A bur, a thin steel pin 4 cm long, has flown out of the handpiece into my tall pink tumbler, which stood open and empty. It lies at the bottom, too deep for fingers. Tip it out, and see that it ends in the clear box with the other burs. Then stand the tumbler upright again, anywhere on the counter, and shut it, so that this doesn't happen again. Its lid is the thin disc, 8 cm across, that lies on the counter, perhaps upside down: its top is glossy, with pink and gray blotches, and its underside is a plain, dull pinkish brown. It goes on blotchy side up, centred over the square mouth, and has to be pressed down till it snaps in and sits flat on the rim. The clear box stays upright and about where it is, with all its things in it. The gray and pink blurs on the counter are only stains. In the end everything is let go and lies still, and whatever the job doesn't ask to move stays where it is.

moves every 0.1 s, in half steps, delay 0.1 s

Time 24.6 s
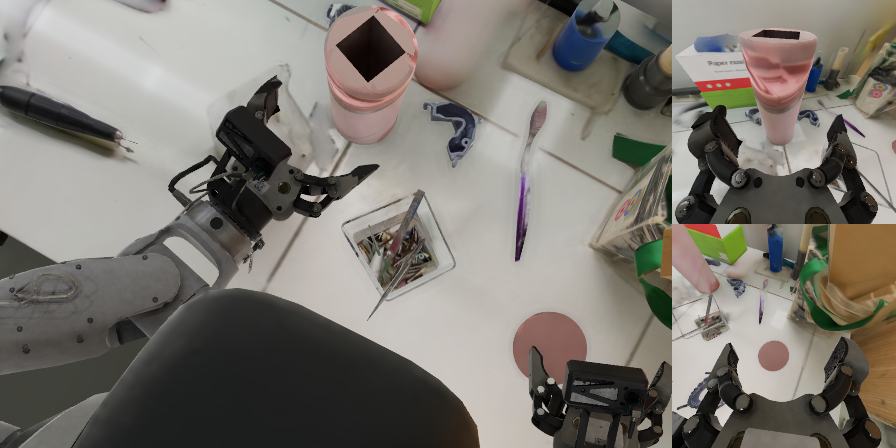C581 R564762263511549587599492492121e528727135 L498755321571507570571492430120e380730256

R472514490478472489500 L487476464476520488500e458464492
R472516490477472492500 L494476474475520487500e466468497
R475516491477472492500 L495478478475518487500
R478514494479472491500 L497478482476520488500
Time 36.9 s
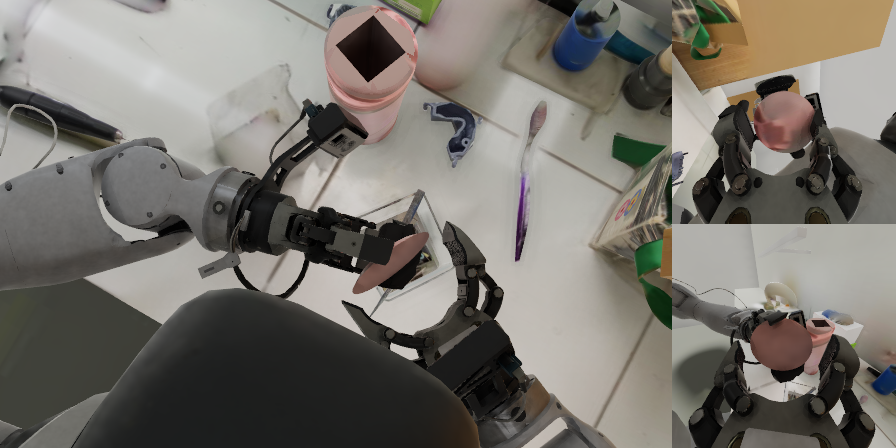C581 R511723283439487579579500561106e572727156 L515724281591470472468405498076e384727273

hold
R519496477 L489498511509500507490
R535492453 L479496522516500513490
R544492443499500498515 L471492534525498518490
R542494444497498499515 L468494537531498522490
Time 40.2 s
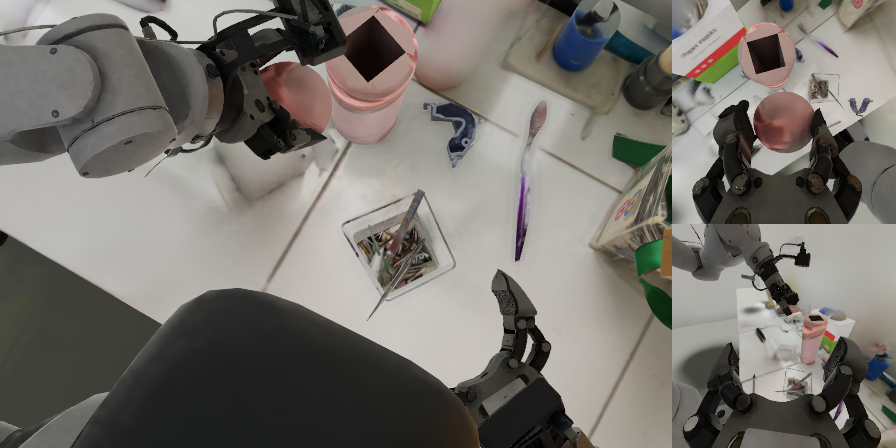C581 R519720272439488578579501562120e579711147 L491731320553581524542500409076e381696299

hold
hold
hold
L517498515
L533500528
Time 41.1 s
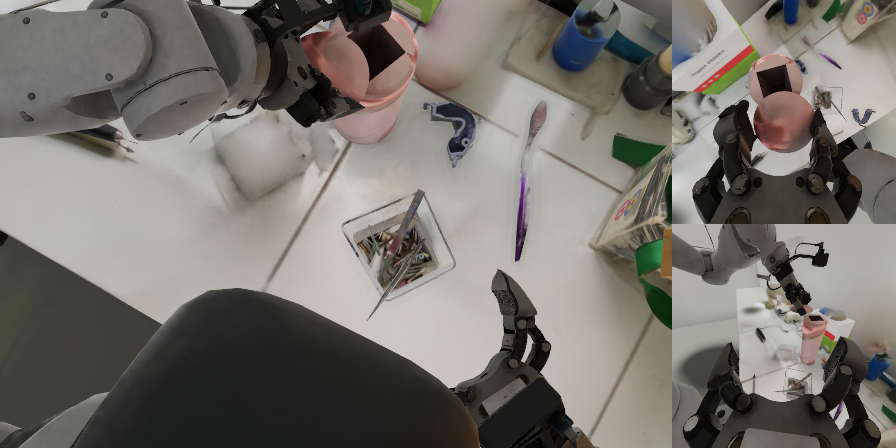C581 R519720272439488578579501562120e579711147 L502731328553582524542500409076e393700305

L550500542e547488526
L538498534
L528506521
L524516522
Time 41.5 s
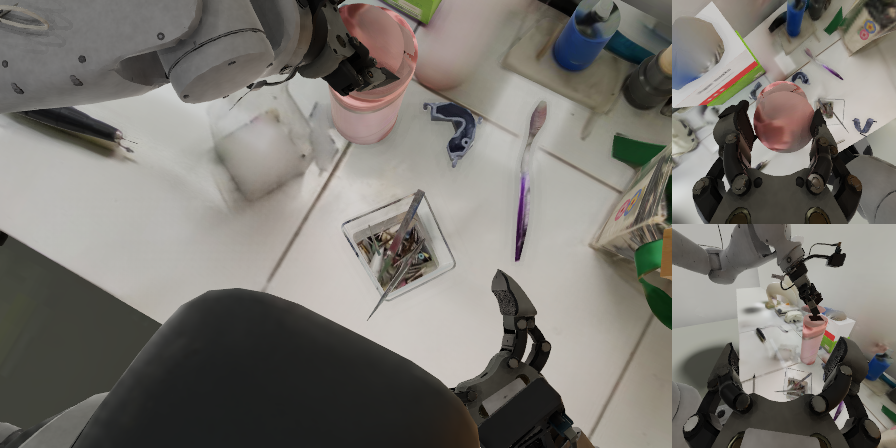C581 R519720272439488578579501562120e579711147 L509732335552582524542500409076e400699308

L516522513
L506522504
L501520497e494492500
L499518498e492490501
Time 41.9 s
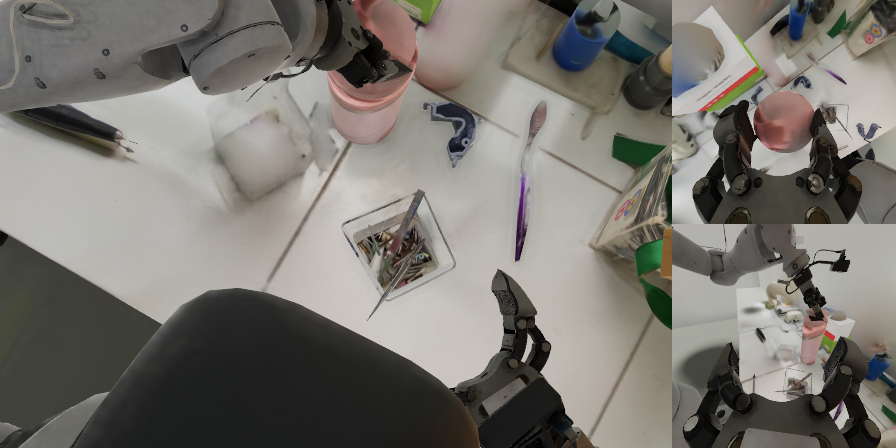C581 R519720272439488578579501562120e579711147 L511736336553581524542499409076e402700309

L497510503
L499508503
L499504503500500500521
L498504501500500500521
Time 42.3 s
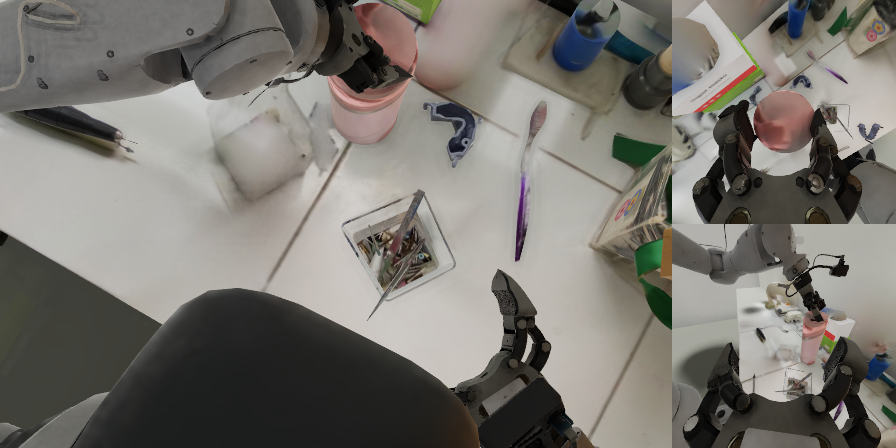C581 R519720272439488578579501562120e579711147 L511738336553581524542500409080e402699309

L498502501500500500516
hold
hold
hold
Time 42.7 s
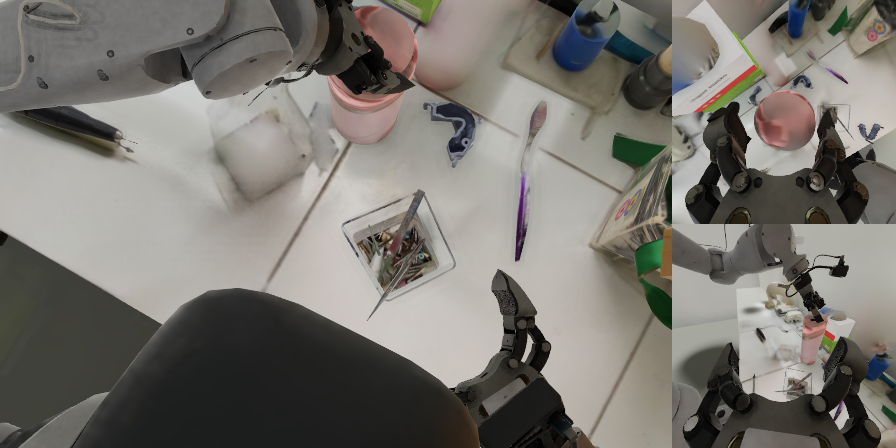C581 R519720272439488578579501562120e579711147 L511738336553581524542500409095e401699309

hold
L500488500
L500476500
L503466501499500498465
L504466500499500498465
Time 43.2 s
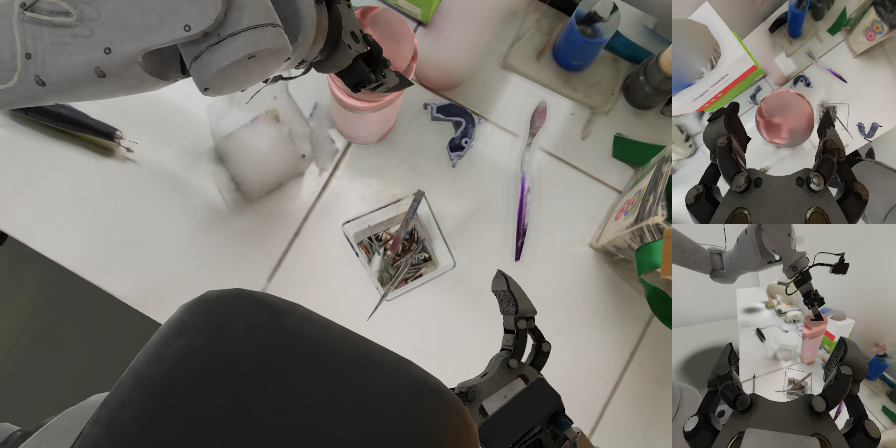C581 R519720272439488578579501562120e579711147 L511735336553582524542499409084e402698309

L511478500502500499460
L514486498502500499460
L514494497500500500460e510484509
L510496498500500500461e506480508
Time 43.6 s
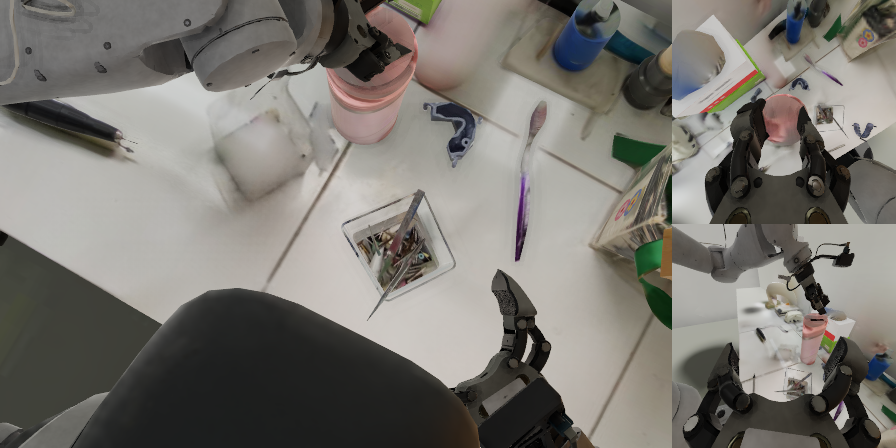C581 R519720272439488578579501562120e579711147 L513732336553581524542499409024e403697310

L504496500500500500476
L501498502500498500493
hold
hold
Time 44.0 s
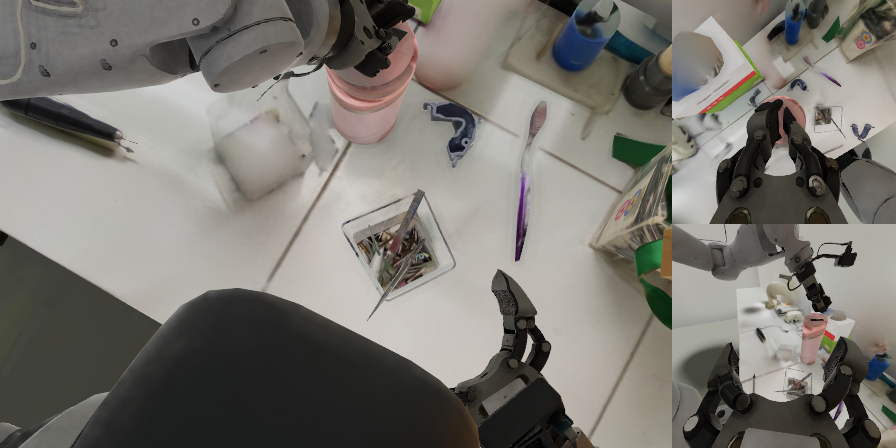C581 R519720272439488578579501562120e579711147 L514732336553581524542499409000e404695311

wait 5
L500506500
L500512500
L500516500
L499518498
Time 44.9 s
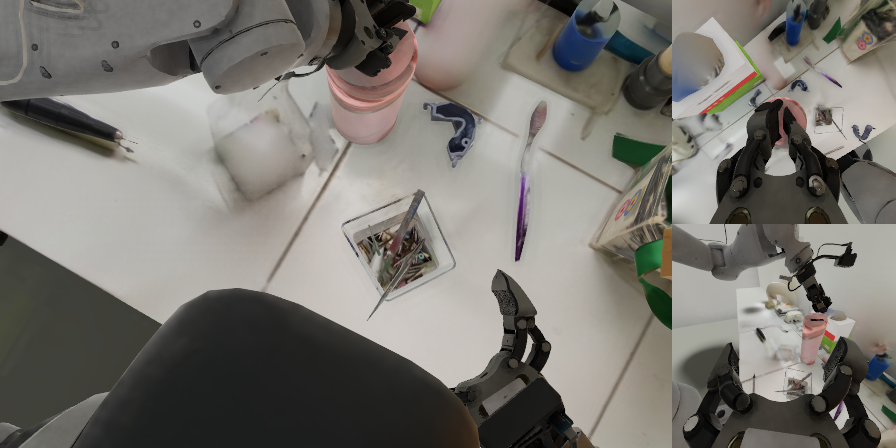C581 R519720272439488578579501562120e579711147 L514733336553581524543499409000e404695311

L497518499
L494518496
L490518498
L490522496
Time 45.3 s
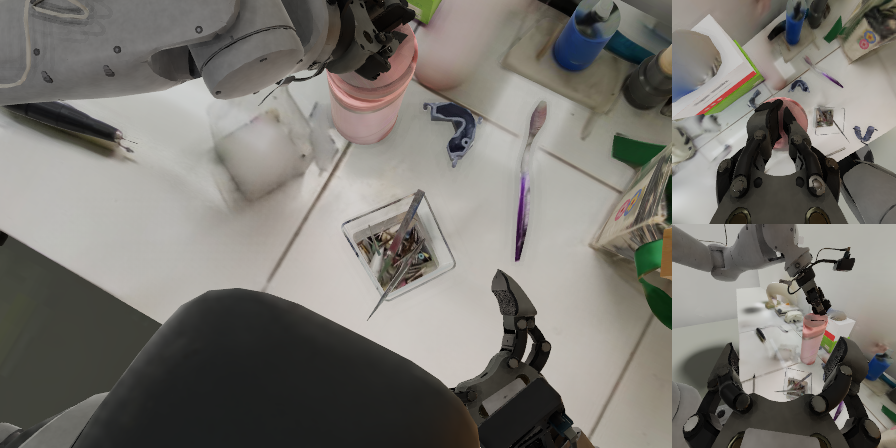C581 R519720272439488578579501562120e579711147 L514734336554580525542500409000e403696310

L487528495
L484532493
L482536494495500504500
L484534493
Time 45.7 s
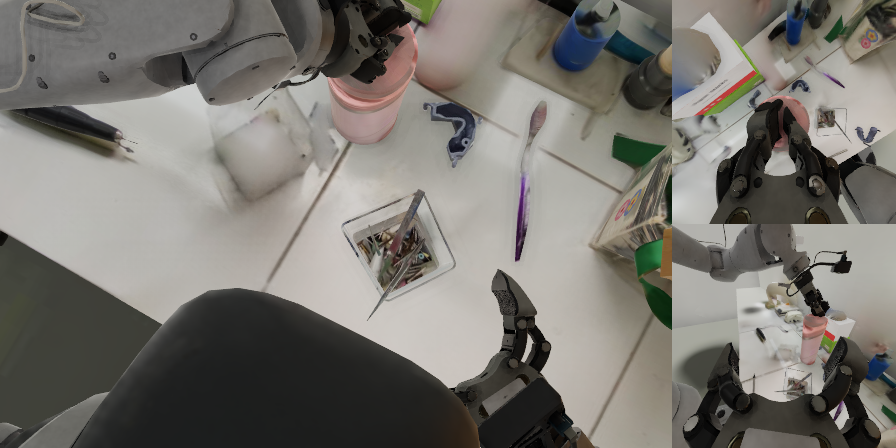C581 R519720272439488578579501562120e579711147 L513736336556579526542500409000e401697310

L482538492496500506500
L479544491496500506500
L500500500500500500500
L500500500500500500500
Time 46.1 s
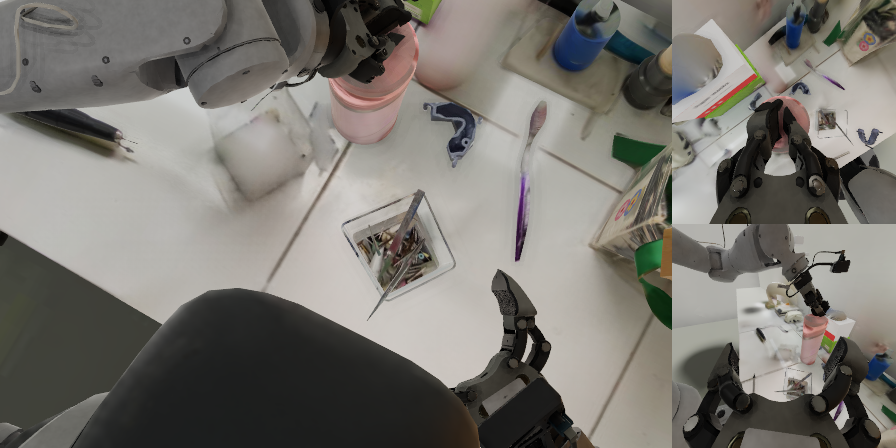C581 R519720272439488578579501562120e579711147 L513735336557578526541500409000e400697309

L498506501
L497506499
L497506499
L497506499
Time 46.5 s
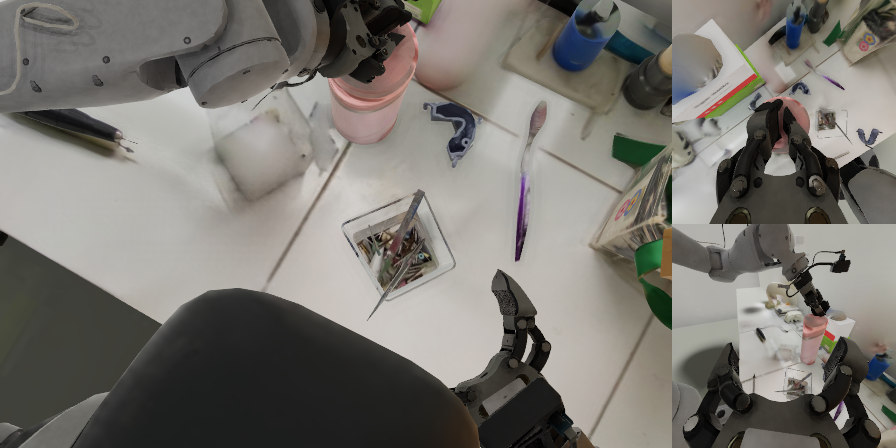C581 R519720272439488578579501562120e579711147 L514735336557578526541500409000e400697309

L497492499497500503514
L497480499496500506508
L488460492496498506525
L482446482496498506519
L469452472499500503540
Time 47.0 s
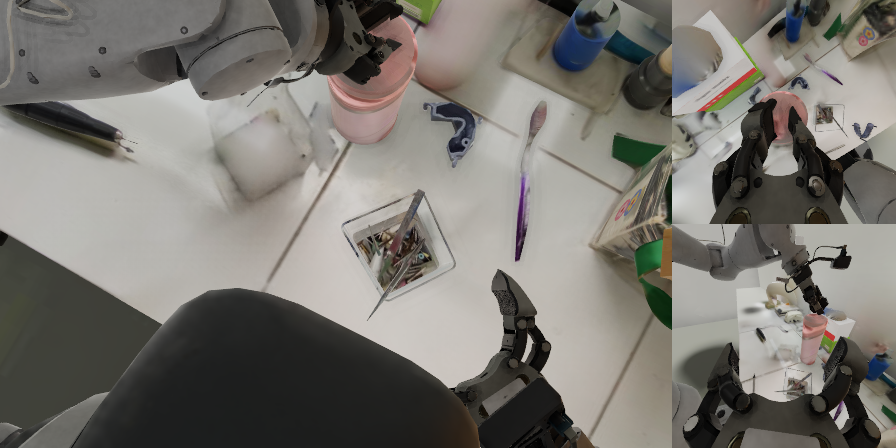C581 R519720272439488578579501562120e579711147 L510729333552582524542499409031e399694310

L463464468502500499534
L470482475500500500522
L476488478500500500537
L474488478500500500532e471478493
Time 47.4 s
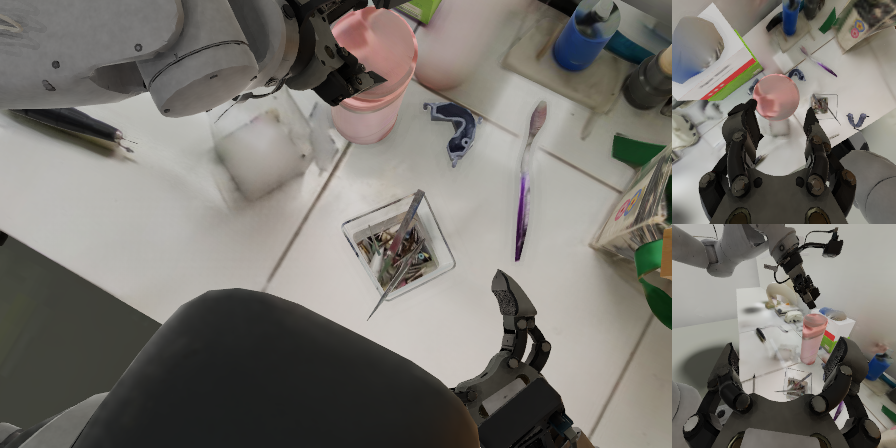C581 R519720272439488578579501562120e579711147 L504726329552582524543499410070e395691309

L476488478500502500520e471476493
L481488486
L489490489
L490490491502500499519
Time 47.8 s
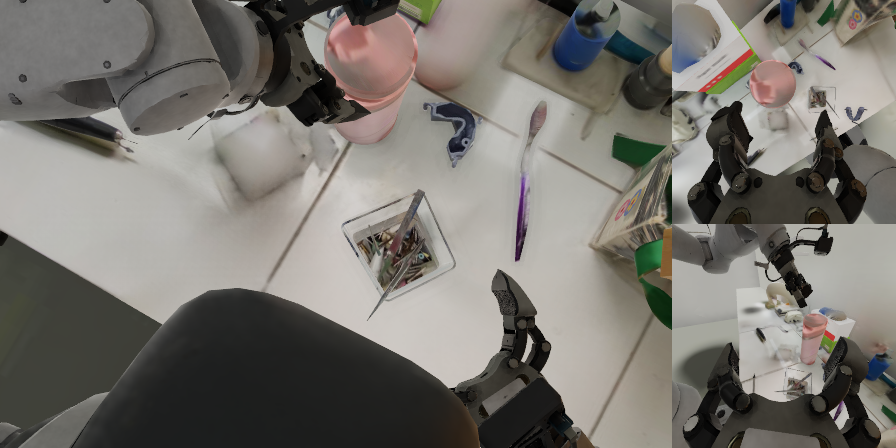C581 R519720272439488578579501562120e579711147 L500724325552582523542499409090e390688307

L490492491501500497519
L490492491499500498512
L490494491
L490492491e488482496
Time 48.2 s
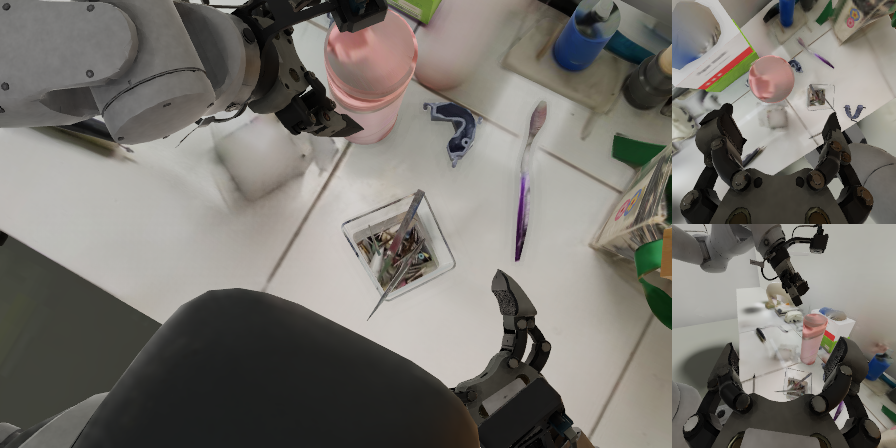C581 R519720272439488578579501562120e579711147 L498723323553582524542499409108e388687306

L492494490e488480496
L497494497
L499496498
L500496500
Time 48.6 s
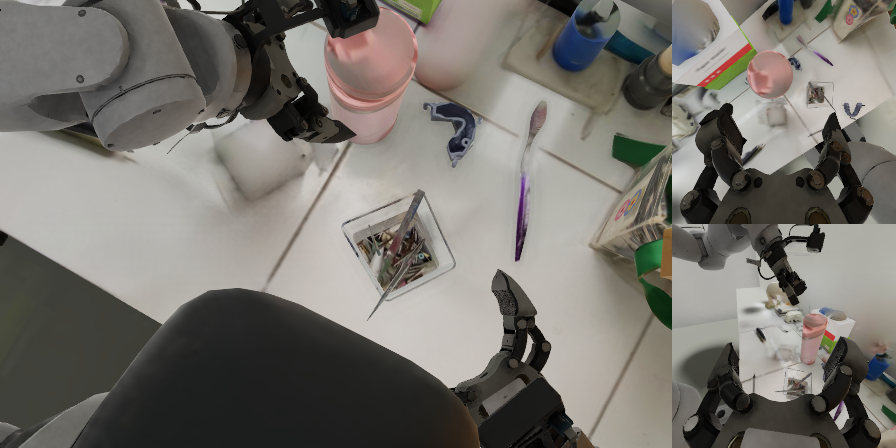C581 R519720272439488578579501562120e579711147 L497723322552582523542499409108e386685306

L500496500
L502496499
L502496499
L502496499
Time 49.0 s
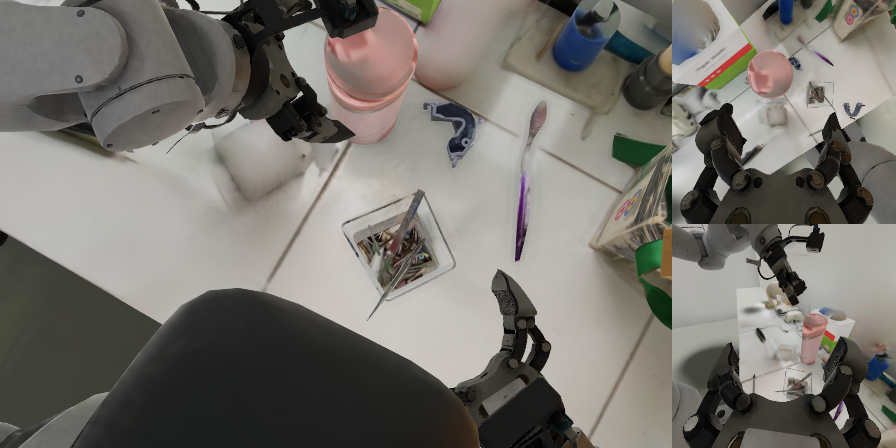C581 R519720272439488578579501562120e579711147 L497723322552582523542499409108e386685306

hold
hold
hold
hold
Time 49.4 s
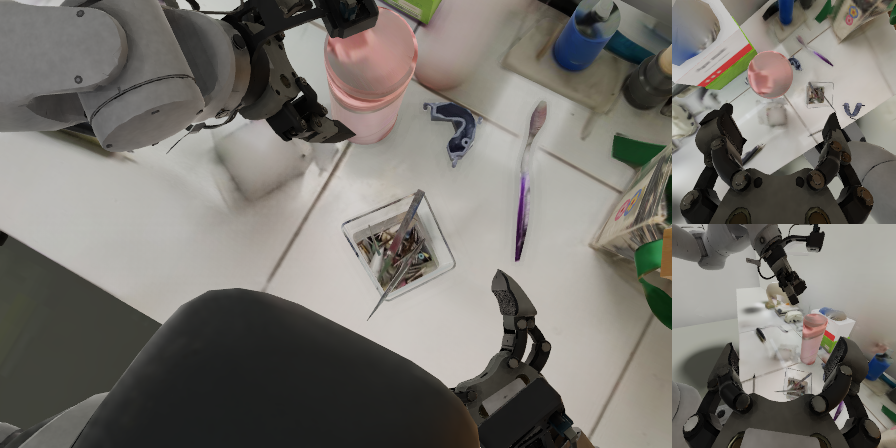C581 R519720272439488578579501562120e579711147 L497723322553582523542499409108e386685306

hold
hold
hold
hold
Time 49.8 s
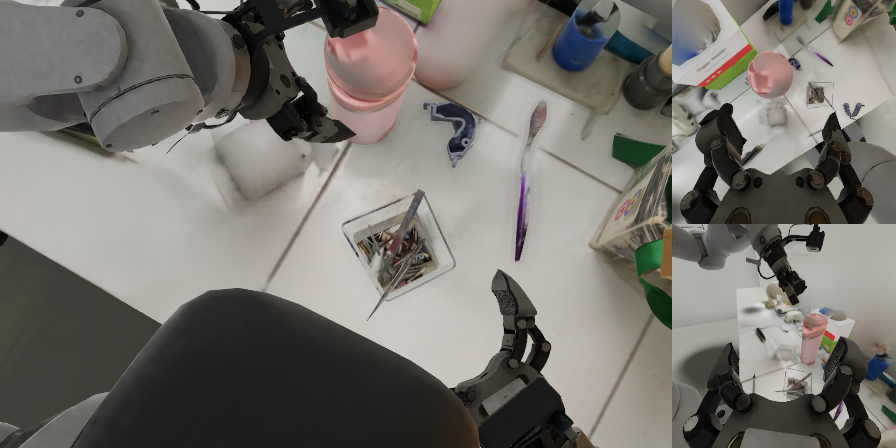C581 R519720272439488578579501562120e579711147 L497723322553582524542499409108e386685306

done
